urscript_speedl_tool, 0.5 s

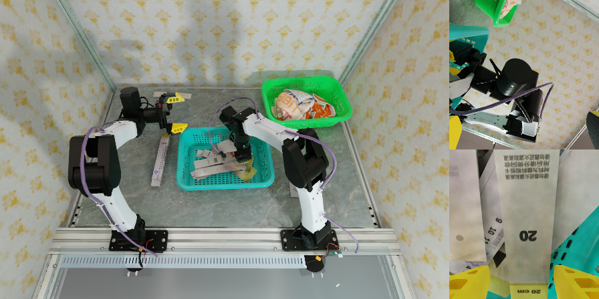R 69 812 444, 3 100 3, -23 -3 97, 50. L -151 643 522, 99 5 14, -3 -86 50, 93. Camera 855, 0 87 50, 100 0 0

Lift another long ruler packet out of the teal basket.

speedl(in_tool([-0.001, -0.001, 0.000, 0.00, 0.00, 0.00]), a=5) # right
rq_move(120) # right
speedl(in_tool([0.000, 0.000, 0.000, 0.00, 0.00, 0.00]), a=5) # left
rq_move(0) # left
